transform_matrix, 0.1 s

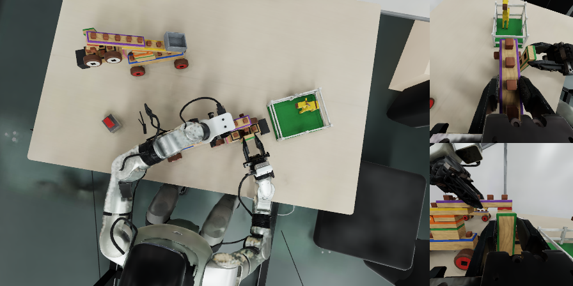R 364 -140 135, 81 53 25, 55 -83 0, 31. L 379 -66 163, 38 -59 -71, -84 -54 -1, 31. Camera 268 -50 935, 7 1 -100, 25 -97 0
right matrix: -0.204 0.551 0.809 0.364 -0.140 -0.835 0.533 -0.140 0.969 -0.004 0.247 0.135; gripper: 0.031
left matrix: 0.380 -0.842 0.384 0.379 -0.600 -0.540 -0.591 -0.066 0.705 -0.006 -0.710 0.163; gripper: 0.031

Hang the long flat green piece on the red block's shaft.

right matrix: -0.211 0.551 0.807 0.364 -0.139 -0.835 0.533 -0.142 0.968 0.000 0.253 0.138; gripper: 0.000
left matrix: 0.379 -0.842 0.383 0.379 -0.600 -0.539 -0.591 -0.066 0.705 -0.006 -0.710 0.163; gripper: 0.000
